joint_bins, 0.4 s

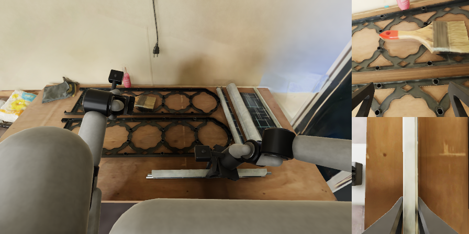R joints -33 62 -70 -131 7 37 -34, 322 -47 41, -3 48 -88, 100 3 -2, 16. L joints 5 21 7 -132 8 74 -2, 562 288 130, 74 13 -67, -2 -98 -21, 89. Torso joints 594. Base. Camera 64 58 579, 69 1 -72, 2 -100 0

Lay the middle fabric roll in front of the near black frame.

126 124 122 136 128 124 135 31 128 128 128 128 128 128 128 252 128 128 128 128
